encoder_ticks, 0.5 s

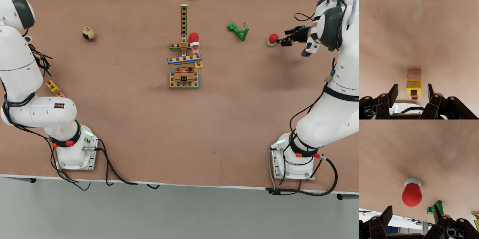R joints 21 25 -31 -128 97 132 44, 604 -516 86, 47 54 -70, -76 65 -1, 78. L joints 3 30 35 -121 -18 102 8, 305 742 59, -47 -46 -75, 70 -71 -1, 59. Camera -307 -3 1138, 36 2 -93, 5 -100 -1
2281,2336,1701,592,3151,3550,2546,78,2081,2389,2448,676,1838,3214,2136,59

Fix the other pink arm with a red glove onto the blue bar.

2274,2435,1738,670,3206,3544,2537,70,2082,2394,2423,602,1818,3303,2146,52
